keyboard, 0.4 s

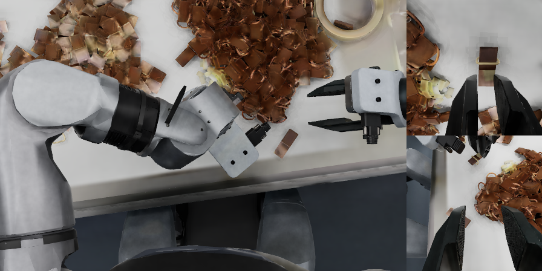R 128 623 82, -84 55 -3, -1 3 100, 32. L -27 687 80, -9 99 10, -77 0 -64, 14. Camera 715, -3 100 8, 100 3 0

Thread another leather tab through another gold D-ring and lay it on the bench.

R> d15 f7 w5 l5 L> d12 f4 s14 x14
